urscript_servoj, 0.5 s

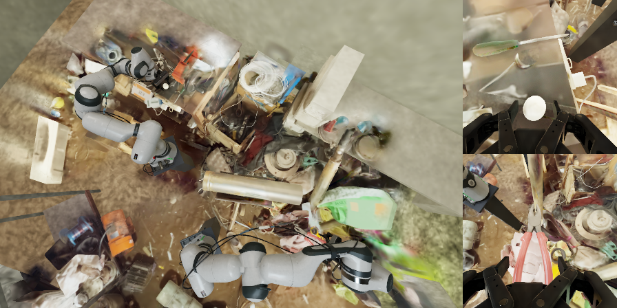R joints 2 49 -42 -50 37 66 -146, 625 -515 311, -30 30 -91, 86 49 -13, 89. L joints -44 -59 116 -118 55 122 107, 175 855 18, 10 -22 -97, -92 -39 0, 68. Camera 346 -29 1394, 6 13 -99, 91 -41 0
servoj([0.0299, 0.8512, -0.7261, -0.8657, 0.6442, 1.1508, -2.5436]) # right
rq_move(0) # right
servoj([-0.7644, -1.0357, 2.0277, -2.0627, 0.9528, 2.1292, 1.8635]) # left
rq_move(60) # left

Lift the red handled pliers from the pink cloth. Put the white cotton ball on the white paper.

servoj([0.0281, 0.8525, -0.7250, -0.8624, 0.6443, 1.1491, -2.5429]) # right
rq_move(184) # right
servoj([-0.7644, -1.0357, 2.0277, -2.0623, 0.9528, 2.1292, 1.8645]) # left
rq_move(238) # left
